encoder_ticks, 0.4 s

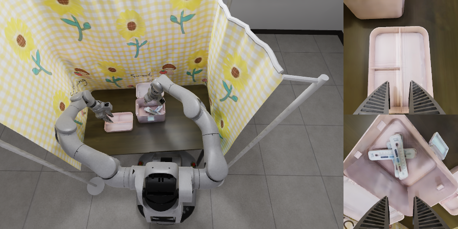R joints 32 6 -121 -50 -64 51 -5, 619 148 171, 26 31 -91, -78 62 -1, 48. L joints -31 65 132 -69 -32 -5 -62, 509 424 80, 3 -26 -97, -100 -9 0, 40. Camera -155 -40 1425, 47 0 -88, 2 -100 1
2418,2115,671,1481,1320,2628,1991,48,1695,2792,3555,1264,1683,1993,1343,40

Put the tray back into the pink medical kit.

2371,2169,726,1616,1525,2712,2213,50,1767,2755,3551,1296,1664,1977,1398,36
